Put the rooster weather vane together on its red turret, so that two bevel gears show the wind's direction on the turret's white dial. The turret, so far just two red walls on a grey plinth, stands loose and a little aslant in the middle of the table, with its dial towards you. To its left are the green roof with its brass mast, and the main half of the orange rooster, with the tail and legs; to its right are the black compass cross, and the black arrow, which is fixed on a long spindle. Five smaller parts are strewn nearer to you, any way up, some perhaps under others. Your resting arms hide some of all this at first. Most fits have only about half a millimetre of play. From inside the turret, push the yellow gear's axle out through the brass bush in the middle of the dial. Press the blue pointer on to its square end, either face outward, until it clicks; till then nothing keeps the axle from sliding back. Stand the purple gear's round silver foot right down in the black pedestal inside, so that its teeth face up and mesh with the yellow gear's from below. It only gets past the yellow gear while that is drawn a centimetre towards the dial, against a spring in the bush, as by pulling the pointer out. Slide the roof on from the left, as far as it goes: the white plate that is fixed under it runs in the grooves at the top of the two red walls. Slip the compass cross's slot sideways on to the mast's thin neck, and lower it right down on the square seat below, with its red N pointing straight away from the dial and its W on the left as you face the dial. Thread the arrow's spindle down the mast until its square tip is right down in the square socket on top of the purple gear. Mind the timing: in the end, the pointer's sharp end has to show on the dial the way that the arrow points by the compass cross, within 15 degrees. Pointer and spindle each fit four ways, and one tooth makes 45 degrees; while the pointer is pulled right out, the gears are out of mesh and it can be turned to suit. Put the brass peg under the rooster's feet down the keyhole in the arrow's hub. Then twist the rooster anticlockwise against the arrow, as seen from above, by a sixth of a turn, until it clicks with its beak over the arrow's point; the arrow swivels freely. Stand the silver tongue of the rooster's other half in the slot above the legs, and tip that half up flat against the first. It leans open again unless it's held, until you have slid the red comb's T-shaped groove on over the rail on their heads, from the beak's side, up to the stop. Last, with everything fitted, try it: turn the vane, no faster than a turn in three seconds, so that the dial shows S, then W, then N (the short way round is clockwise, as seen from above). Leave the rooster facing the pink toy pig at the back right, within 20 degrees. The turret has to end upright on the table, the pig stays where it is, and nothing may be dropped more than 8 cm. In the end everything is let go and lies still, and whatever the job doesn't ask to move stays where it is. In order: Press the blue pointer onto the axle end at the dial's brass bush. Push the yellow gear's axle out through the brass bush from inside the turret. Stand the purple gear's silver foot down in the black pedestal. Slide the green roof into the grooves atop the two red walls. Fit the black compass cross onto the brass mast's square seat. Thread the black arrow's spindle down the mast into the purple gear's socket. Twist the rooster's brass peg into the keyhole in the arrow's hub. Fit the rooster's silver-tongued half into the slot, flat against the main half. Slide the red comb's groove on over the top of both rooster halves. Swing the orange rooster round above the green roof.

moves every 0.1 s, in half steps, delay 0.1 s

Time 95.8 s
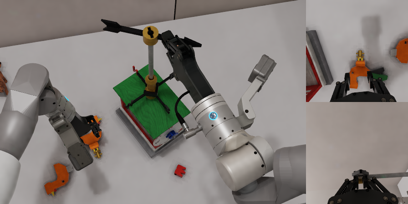C567 R505654348454500589500600500008e600611274 L458749329526596493413520456037e429659259

R500516500
R500516500
R500510500e491498503
Re491494503
